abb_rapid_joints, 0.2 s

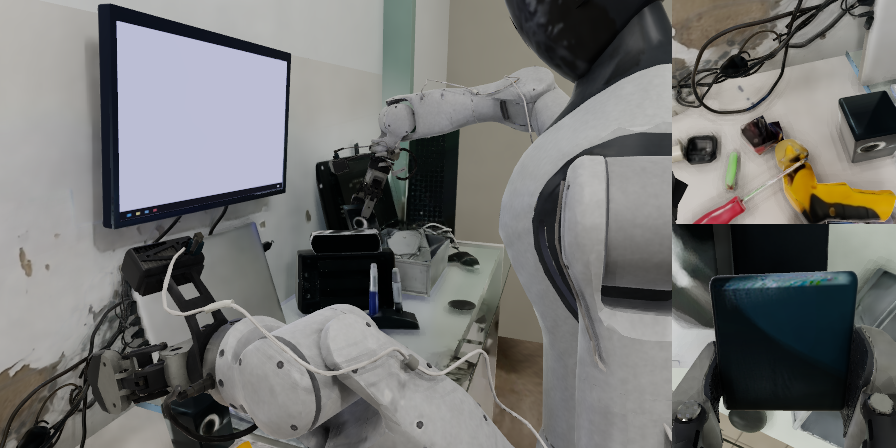R joints -117 42 108 -70 32 -34 59, 509 -446 234, 30 19 -93, 53 -85 0, 65. L joints 84 -84 -122 -127 50 -31 -63, 459 342 219, 93 -27 -26, -27 -96 1, 120. Camera 73 728 477, 39 -90 -21, -92 -40 0
T_ROB_R: MoveAbsJ [-117.5,42.1,108.0,-69.6,32.3,-34.2,58.6], vmax, fine, tool0;
T_ROB_R: g_MoveTo 65.4;
T_ROB_L: MoveAbsJ [83.9,-83.9,-122.1,-126.9,50.1,-31.4,-62.6], vmax, fine, tool0;
T_ROB_L: g_MoveTo 120.2;

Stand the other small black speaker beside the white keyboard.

T_ROB_R: MoveAbsJ [-115.1,43.7,109.1,-66.5,36.4,-35.6,64.2], vmax, fine, tool0;
T_ROB_R: g_MoveTo 49.2;
